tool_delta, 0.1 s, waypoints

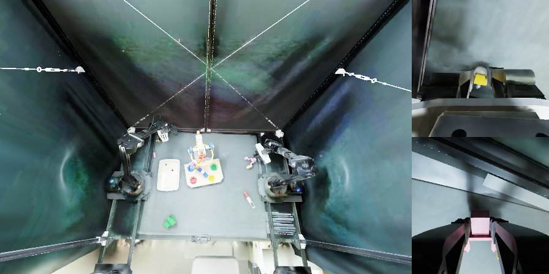R 391 1219 416, -27 96 -12, 37 -1 -93, 19. L -328 1223 570, -26 96 -12, 40 -1 -92, 16. Camera 1240, 2 90 44, 100 -2 0

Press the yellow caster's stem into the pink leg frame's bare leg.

R493498482501500500481 L494500477501502500484
